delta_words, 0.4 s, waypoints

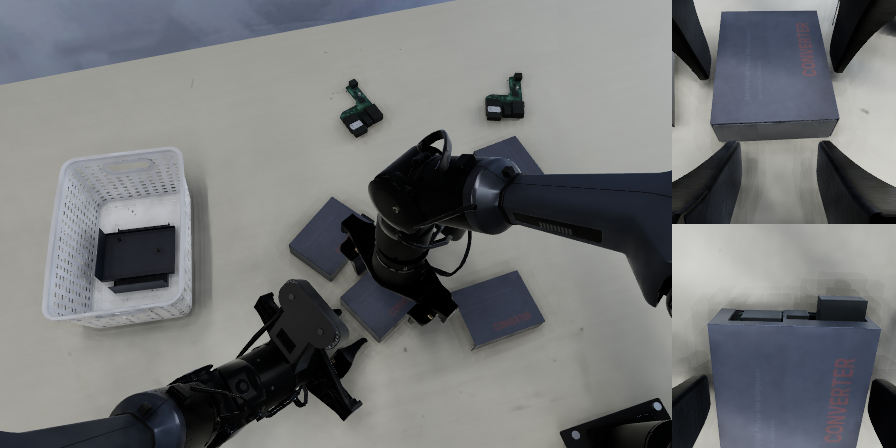R 69 595 220, -2 100 -5, 69 -2 -72, 86. L 10 592 163, 62 61 49, 64 -2 -77, 40. Camera 620, 0 88 47, 100 0 0

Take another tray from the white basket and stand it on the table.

R up 38 away 12 tipaway 2 ccw 1 tipleft 1 open 1 L left 7 up 21 near 4 ccw 1 close 1
